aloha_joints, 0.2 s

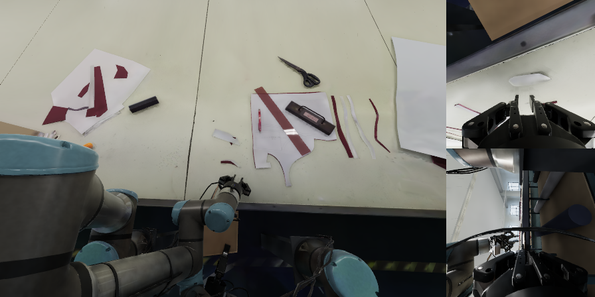R joints 193 -42 112 -70 -151 90, 29 -17 -6, 96 -29 0, 0 -1 -100, 5. L joints 3 -72 143 -178 -57 -60, 302 -57 28, 56 -22 -80, 37 93 0, 29. Camera 122 -10 794, 39 3 -92, 4 -100 -1
[0.052, -1.262, 2.489, -3.105, -0.992, -1.044, 0.34, 3.360, -0.733, 1.951, -1.216, -2.628, 1.568, 0.05]

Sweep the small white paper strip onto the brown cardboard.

[0.045, -1.254, 2.496, -3.115, -0.990, -1.051, 0.33, 3.360, -0.733, 1.951, -1.216, -2.628, 1.568, 0.00]
